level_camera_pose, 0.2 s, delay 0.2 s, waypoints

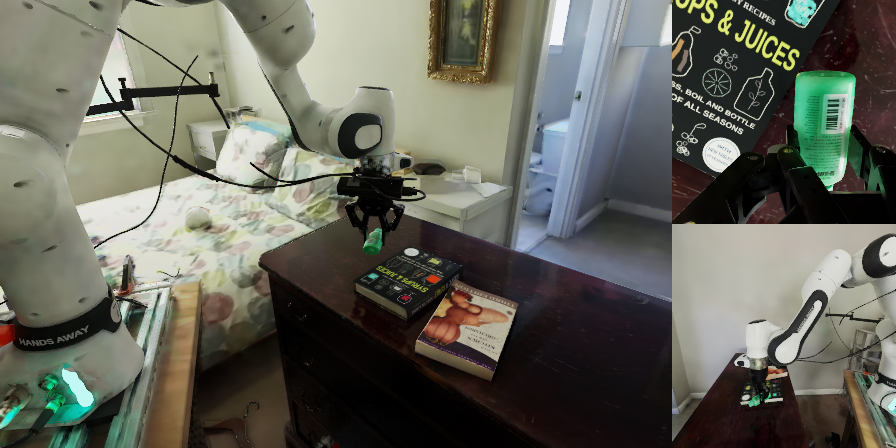R 68 443 829, -1 100 -1, -96 -1 27, 39. Camera 520, -2 43 90, 100 6 0
R517611457499600499404499527039

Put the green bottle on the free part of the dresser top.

R510608472499600500403500524000
